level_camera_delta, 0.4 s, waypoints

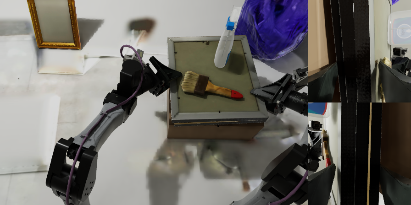R 340 739 387, -67 35 65, 43 90 -4, 69. L 65 751 461, 71 30 63, 37 -93 3, 66. Camera 963, 0 90 44, 100 0 0

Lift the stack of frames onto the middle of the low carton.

R511490512508495508487 L532476510507503499489
